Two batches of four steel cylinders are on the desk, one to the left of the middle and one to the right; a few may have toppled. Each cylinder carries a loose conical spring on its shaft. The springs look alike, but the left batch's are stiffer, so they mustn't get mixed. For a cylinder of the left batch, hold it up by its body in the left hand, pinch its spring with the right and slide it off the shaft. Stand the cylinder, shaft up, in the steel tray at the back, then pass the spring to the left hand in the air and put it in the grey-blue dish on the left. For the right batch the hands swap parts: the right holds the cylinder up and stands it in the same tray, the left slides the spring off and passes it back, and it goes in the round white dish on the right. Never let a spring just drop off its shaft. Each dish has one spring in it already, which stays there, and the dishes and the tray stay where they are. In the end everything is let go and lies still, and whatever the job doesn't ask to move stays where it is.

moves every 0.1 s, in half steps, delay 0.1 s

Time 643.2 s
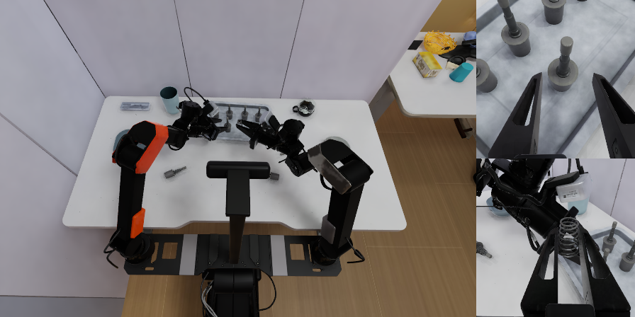C560 R503667382413499550550500587017 L490698406567553552561499421041

R479518501500504500490 L490414484490486510500
R480518505 L496412473491486511494
R479514504500504500490 L495418466491486511494
R479514507501506501490 L496422459489488511500
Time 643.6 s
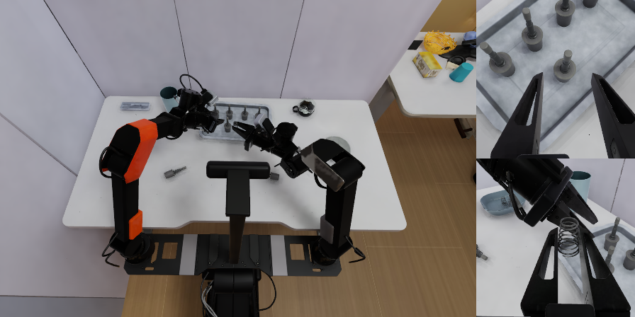C560 R499671383415501553553501585017 L487684402556563554570498429036

R476508507501504501490 L495426455489488511500
R477508508500504500490 L495432455491488511500
R482506507 L498444458493490510500
R484504504501502501490 L499458467494492506500
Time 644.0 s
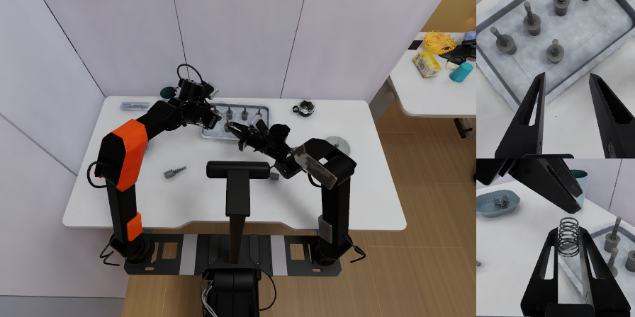C560 R495673385417500555555500583017 L486671394546570554576499435036

R487504507501504501490 L510476473494494506494
R487498507 L517490475493494507494
R489496506 L523496478494496506500
R491496506503502500490 L521502482494498506500
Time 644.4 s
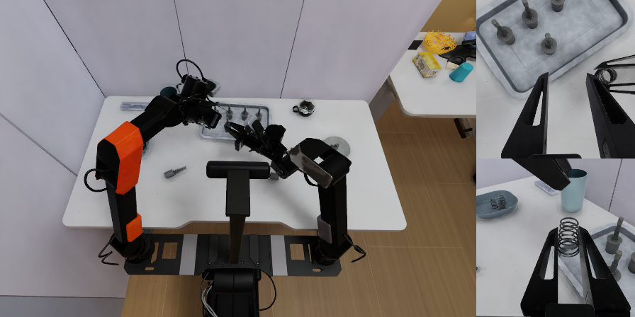C560 R493673386418499557557500582017 L488665389542573554579499439030

R491498506 L516508485494498506500
R491500503 L513508487496498507500
R493500504500502500490 L511506489496496507500
R494500503 L514506489496496504500
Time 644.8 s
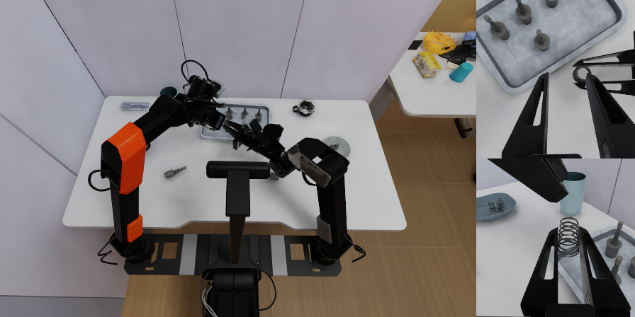C560 R492673387418499558558500582017 L490665387539575554581500441030

R494498503 L514506489496498504500
R496498501 L507508493
L503510497
L500510500
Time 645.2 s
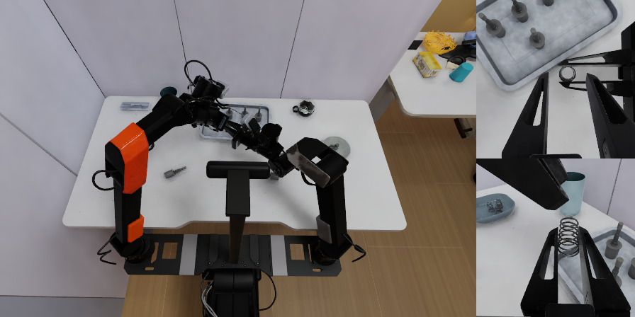C560 R491673387419499558558500581017 L492664386538576553581500441030

L500510500
L500510500
L500510500
L500506500
L500504500
hold
